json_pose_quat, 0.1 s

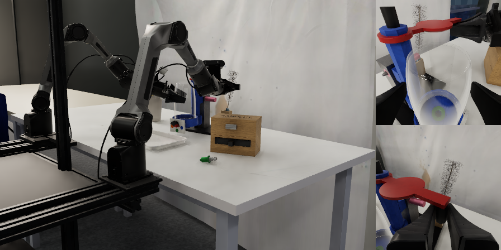R 529 -104 196, 85 51 -12, 52 -86 2, 17. L 453 31 151, 71 -63 -31, -68 -73 -5, 99. Camera -523 -1103 349, 65 73 -20, 75 -66 0
{"right": {"position": [0.529, -0.104, 0.196], "rotation": [0.172, -0.719, -0.207, -0.640], "gripper": 0.017}, "left": {"position": [0.453, 0.031, 0.151], "rotation": [0.195, 0.748, -0.308, 0.554], "gripper": 0.099}}

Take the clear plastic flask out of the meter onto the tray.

{"right": {"rotation": [0.172, -0.720, -0.206, -0.640], "gripper": 0.000}, "left": {"position": [0.458, 0.027, 0.145], "rotation": [0.194, 0.754, -0.304, 0.549], "gripper": 0.100}}
